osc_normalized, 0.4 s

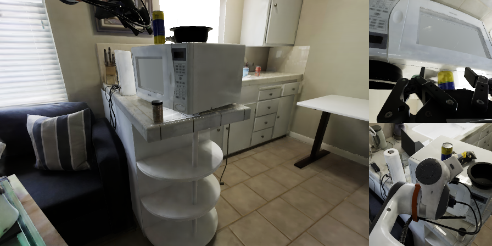R 637 56 353, 69 6 -72, -8 100 0, 81. Camera 59 -628 271, 73 58 -36, 62 -78 -1

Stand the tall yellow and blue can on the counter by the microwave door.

[0.090, 0.157, 0.424, 0.011, -0.037, 0.064, -0.99]
